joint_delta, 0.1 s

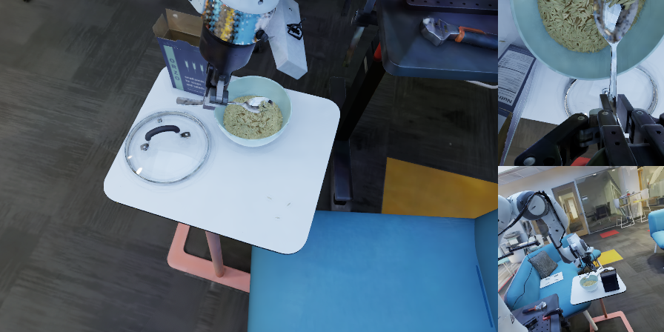R joints 23 46 12 -109 -57 162 77, 519 382 122, 27 2 -96, -10 99 -1, 10. Camera 429 732 573, 3 -45 -89, -100 -7 1

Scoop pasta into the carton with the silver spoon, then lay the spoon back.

R502499495499499502503490
